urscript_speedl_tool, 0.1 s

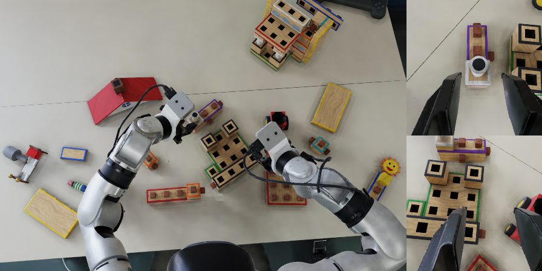R 130 833 260, -40 66 63, 78 -11 61, 44. L -33 861 326, 54 70 46, 64 0 -77, 38. Camera 950, 0 95 31, 100 0 0

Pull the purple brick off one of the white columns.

speedl(in_tool([0.000, 0.000, 0.000, 0.00, 0.00, 0.00]), a=5) # right
rq_move(121) # right
speedl(in_tool([-0.002, -0.003, 0.023, 0.00, 0.00, 0.00]), a=5) # left
rq_move(140) # left
